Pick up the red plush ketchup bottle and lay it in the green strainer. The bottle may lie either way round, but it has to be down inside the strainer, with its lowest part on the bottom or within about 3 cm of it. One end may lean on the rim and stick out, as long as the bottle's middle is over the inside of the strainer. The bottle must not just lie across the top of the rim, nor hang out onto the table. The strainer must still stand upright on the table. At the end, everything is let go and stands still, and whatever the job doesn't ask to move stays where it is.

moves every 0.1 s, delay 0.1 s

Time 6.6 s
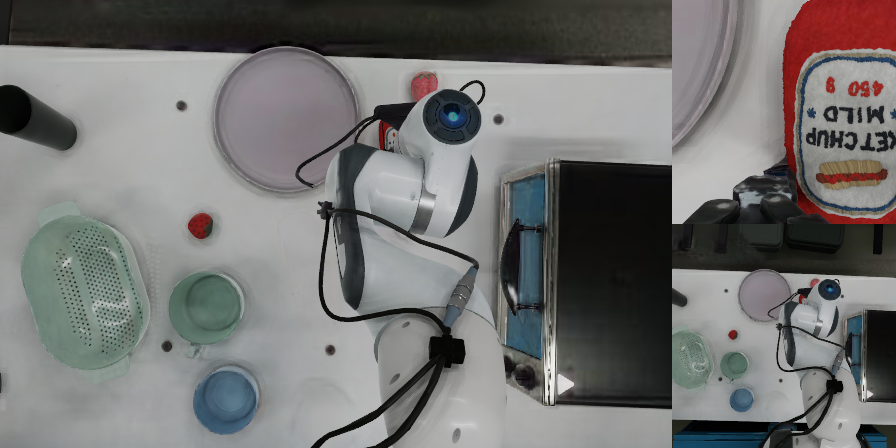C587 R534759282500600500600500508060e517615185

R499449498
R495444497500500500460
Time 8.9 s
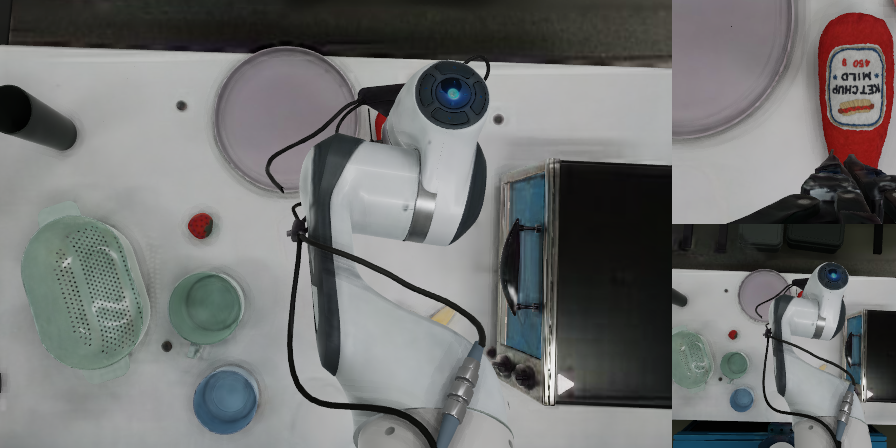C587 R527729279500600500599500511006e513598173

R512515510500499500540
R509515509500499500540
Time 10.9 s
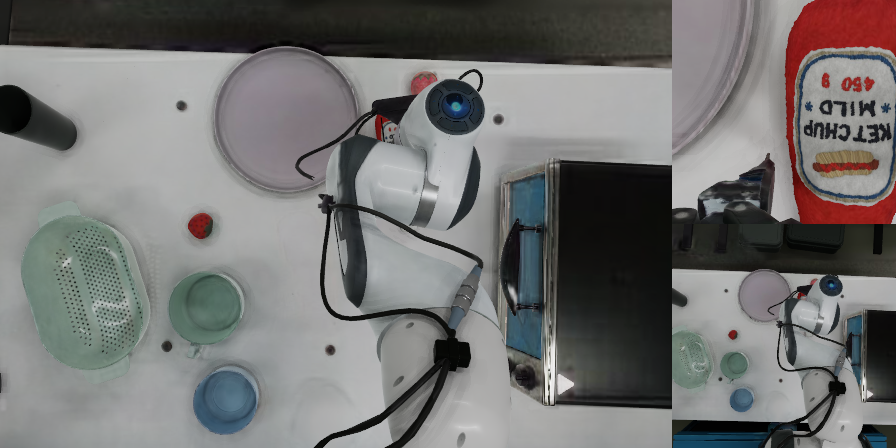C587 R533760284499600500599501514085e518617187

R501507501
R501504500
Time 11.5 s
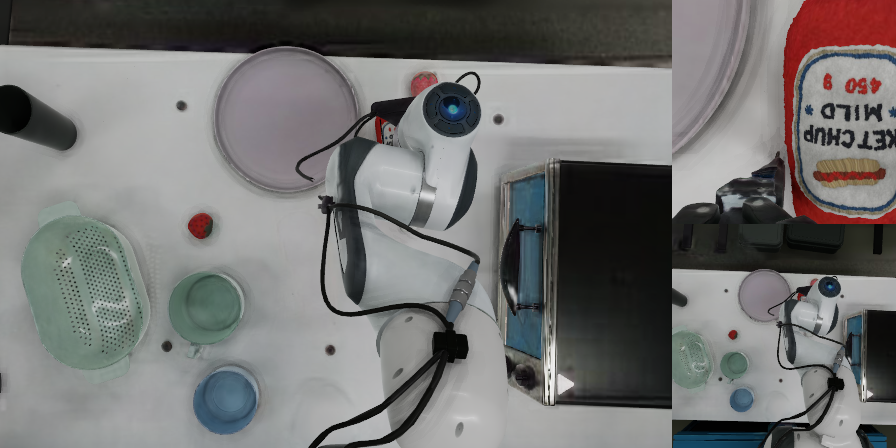C587 R533762284499600500599501514064e518618187

R501500499500500500460
R501501499500500500460
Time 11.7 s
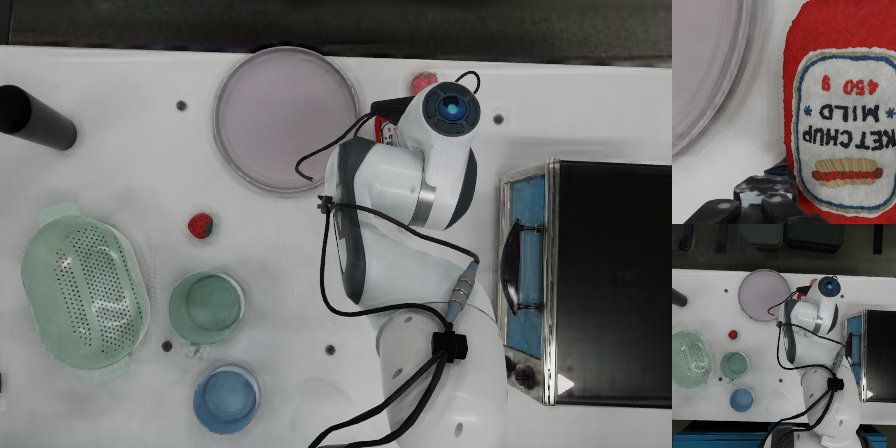C587 R533762284499600500599501514060e518618187

R500500499500500500460
R500500500500500500460
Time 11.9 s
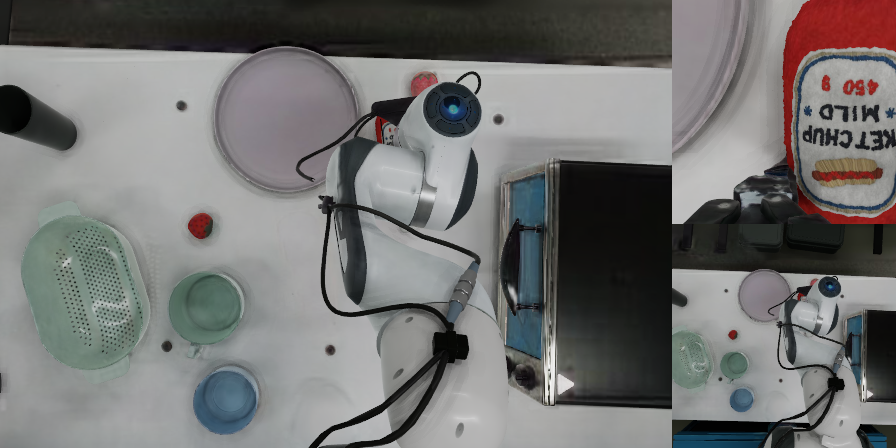C587 R533762284499600500599501514060e518618187

hold
R500490500
R500480500
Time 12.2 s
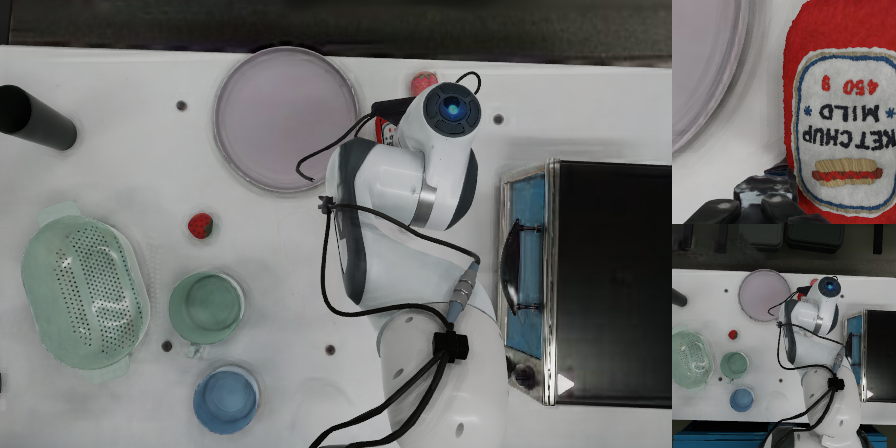C587 R533762284499600501599501514060e518618187

R499460499
R499449499
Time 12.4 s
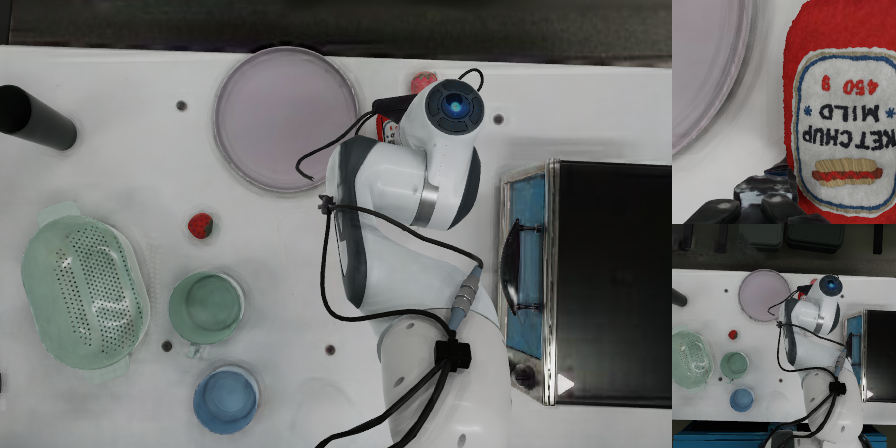C587 R533757284500600501599500514060e518615185

R496444497
R492445496
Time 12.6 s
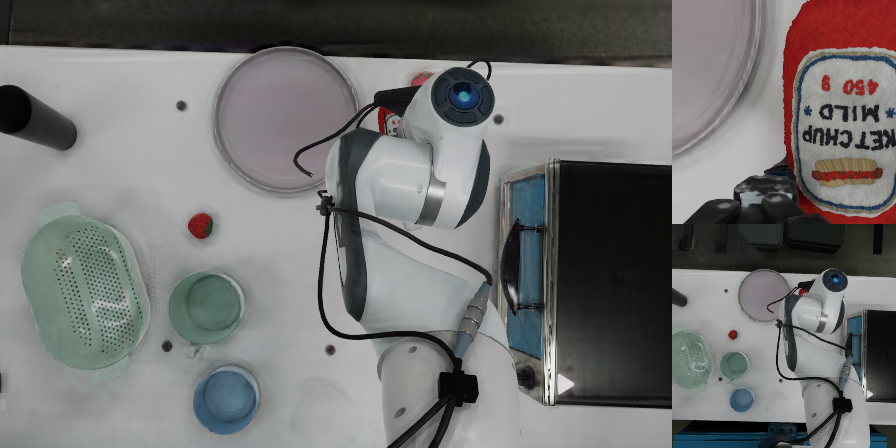C587 R533745284500600501599500514060e517609182

R478453491499499500490
R467458486
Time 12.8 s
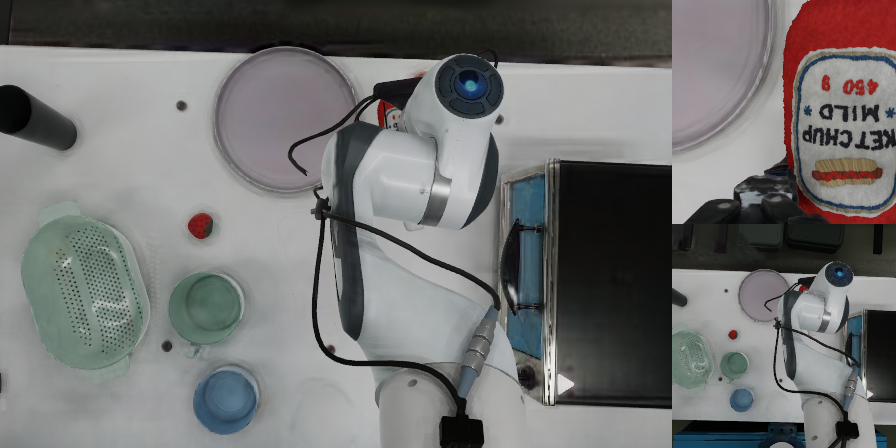C587 R530732283499600500599501515060e515602176

R463474484500499500490
R468486485
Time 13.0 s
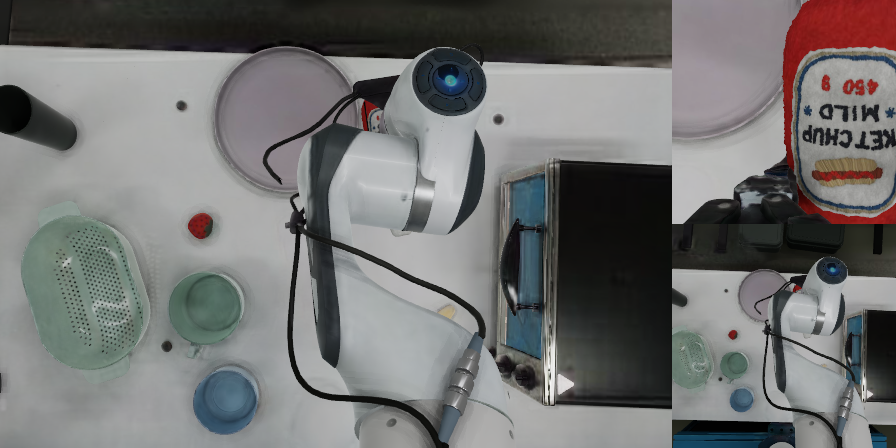C587 R523726280499600500599501516060e513598173

R472493487500499500490
R481495493
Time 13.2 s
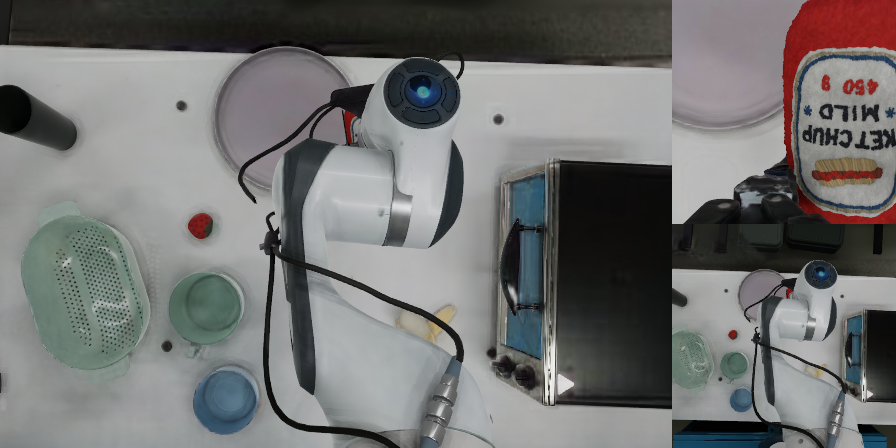C587 R516724277499600500599501516060e510595170

R479495492500499500490
R475498488
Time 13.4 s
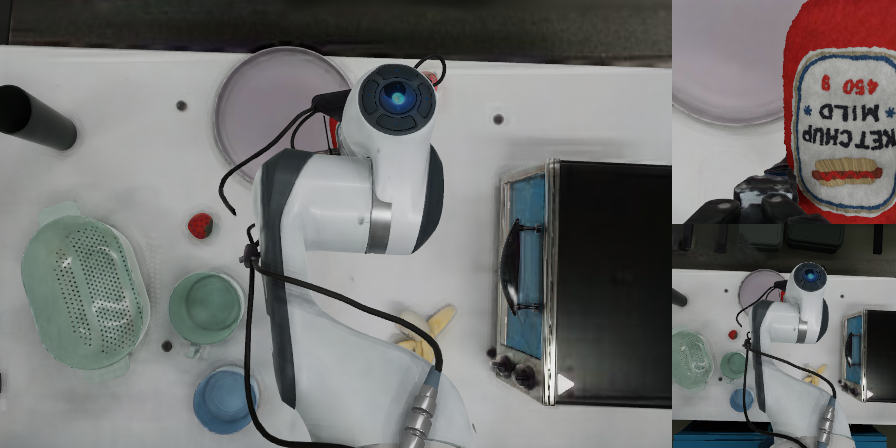C587 R512723276500600500599500517060e509593169

R465499486500498500490
R477497492
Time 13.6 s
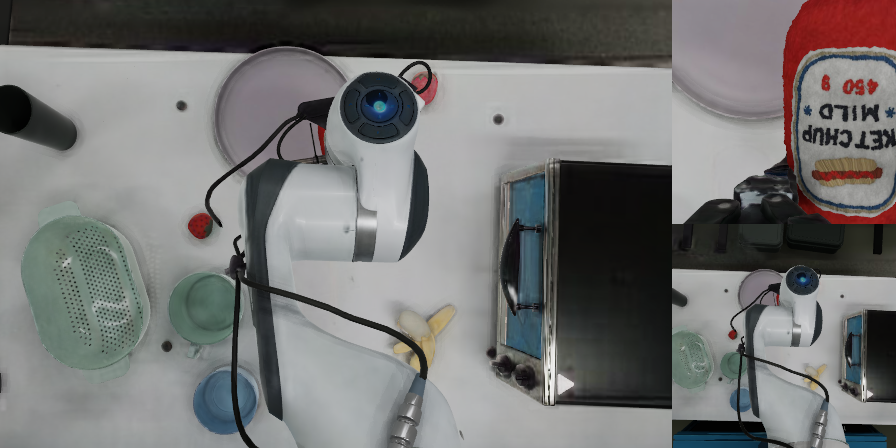C587 R503723272499600499598501519060e507592167

R481499492
R477500490501499500490
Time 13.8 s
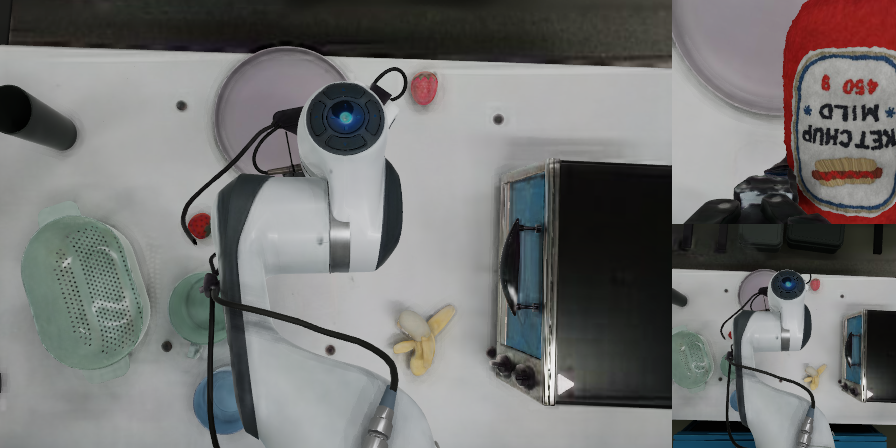C587 R501723271500600499598500519060e505591165

R464500486
R476498491
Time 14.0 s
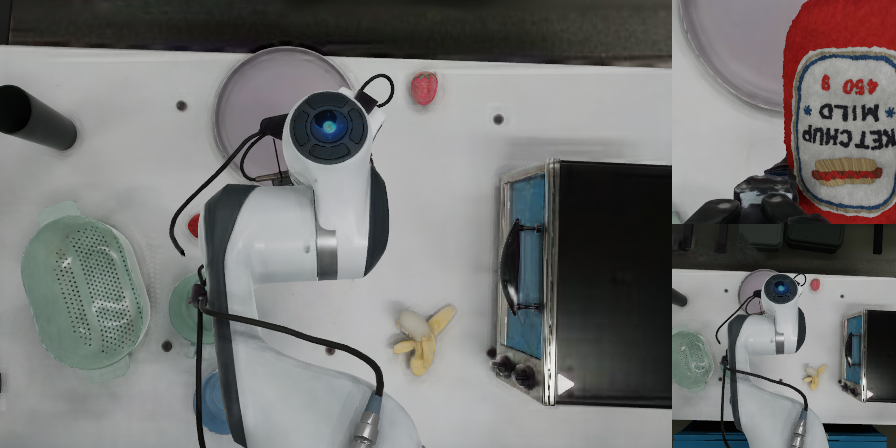C587 R495723268500600500598501520060e504590164

R481499492
R477500491500499500490
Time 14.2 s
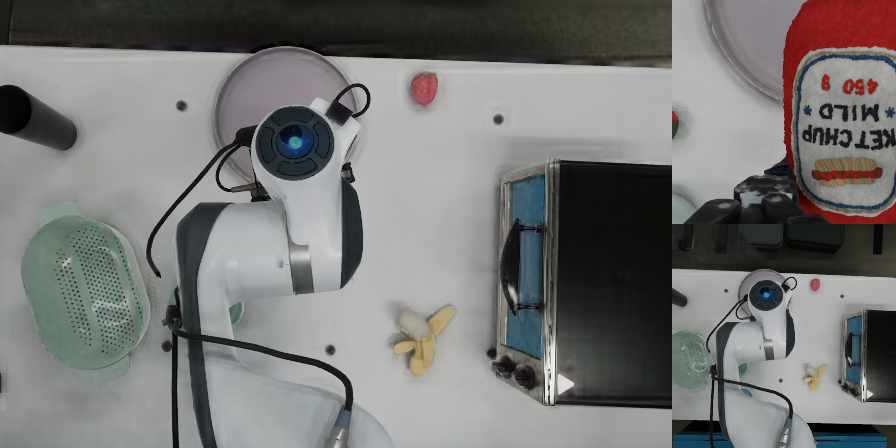C587 R490723266500600500598500520060e502588162

R464500486
R477498491
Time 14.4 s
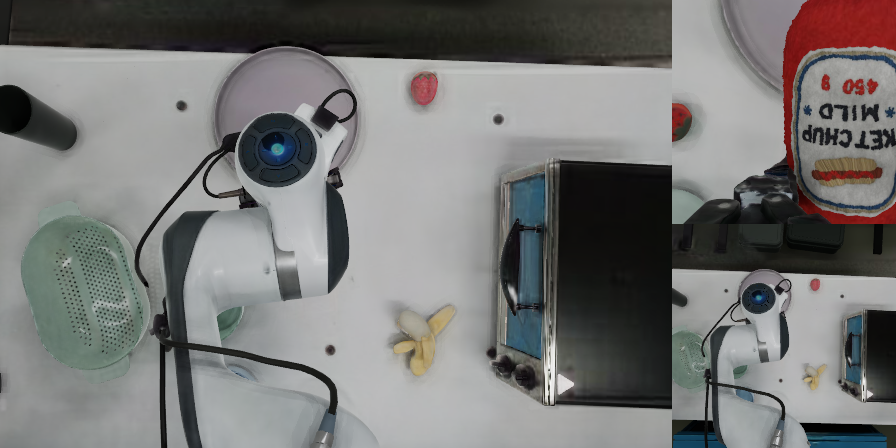C587 R481724263500600500598500522060e501588161

R481499493500499500490
R477500491
